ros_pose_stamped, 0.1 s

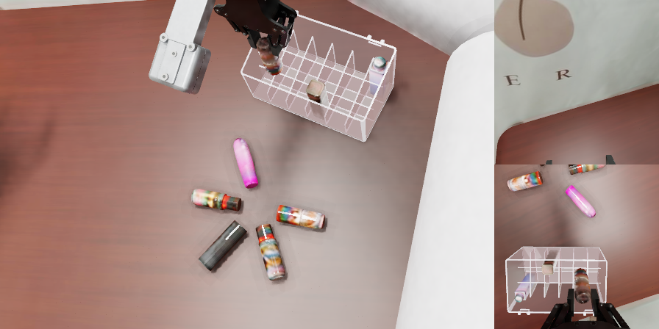R 502 -69 145, 0 -1 -100, 42 91 -1, 21. L 471 325 166, 80 -20 -57, -27 -96 -4, 70. Camera 146 -203 707, 33 23 -92, 8 -97 -22
right_pose: {position: {x: 0.5020, y: -0.0688, z: 0.1448}, orientation: {x: -0.213, y: -0.977, z: 0.005, w: 0.001}}
right_gripper: {position: 0.0209}
left_pose: {position: {x: 0.4705, y: 0.3249, z: 0.1657}, orientation: {x: 0.876, y: -0.130, z: 0.462, w: 0.046}}
left_gripper: {position: 0.0704}

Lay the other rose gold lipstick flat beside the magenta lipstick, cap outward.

right_pose: {position: {x: 0.5024, y: -0.0685, z: 0.1490}, orientation: {x: -0.212, y: -0.977, z: 0.003, w: 0.000}}
right_gripper: {position: 0.0160}
